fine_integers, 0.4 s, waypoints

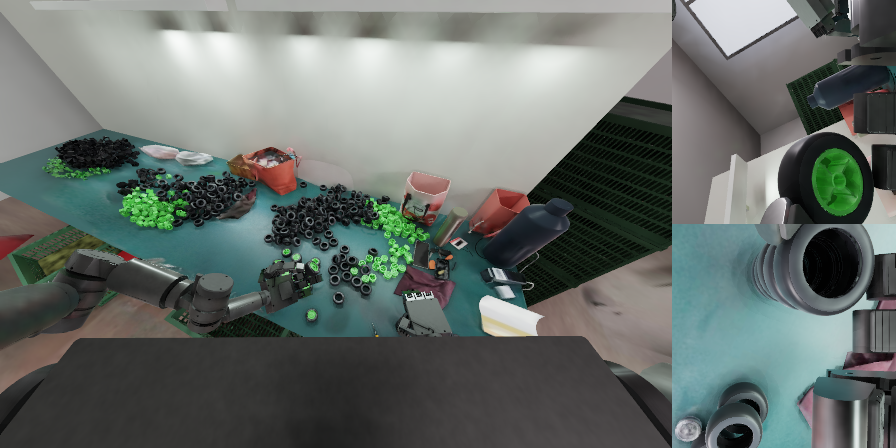R 250 -265 115, 0 1 -100, -86 50 0, 38, tips -59 -65 138, -69 -115 136, -40 -122 128, -6 -90 64. L 350 80 273, 27 -73 63, 12 -62 -77, 36, tips -57 85 126, -65 136 125, -35 144 124, -11 105 32. Base. Camera 59 -1 829, 66 -1 -75, 0 -100 0
24983,-26491,11519,-15645,27191,69,3830,-5870,-6490,13756,-6894,-11497,13568,-4024,-12214,12787,-567,-9014,6391,35015,7959,27262,-2811,12322,-26298,3628,-5668,8528,12591,-6491,13627,12491,-3497,14379,12406,-1113,10478,3177,0,0,0

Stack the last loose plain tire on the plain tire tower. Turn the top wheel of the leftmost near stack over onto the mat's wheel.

24981,-26472,11445,-15645,27191,69,6195,-5866,-6178,13958,-7071,-11838,13759,-4569,-13416,13510,-567,-9015,6392,35009,7967,27242,-2827,12340,-26297,3444,-5672,8508,12610,-6484,13611,12485,-3503,14394,12410,-1098,10476,3226,-4,1,5
